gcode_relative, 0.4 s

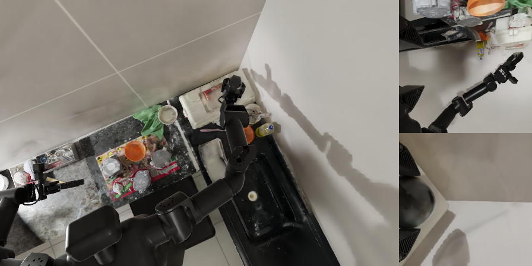R 492 -735 172, 55 -52 -65, -67 -74 2, 73. L 297 194 255, -23 -97 -3, -9 -1 100, 54. Camera 134 -370 1490, 13 -5 -99, -39 -92 0

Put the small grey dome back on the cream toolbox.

T1 G91 G1 X12.1 Y-17.5 Z-10.5 A0.2 B-0.2 C-1.6 S32.4
T2 G91 G1 X0.0 Y0.0 Z0.0 A0.0 B0.0 C0.0 S55.0
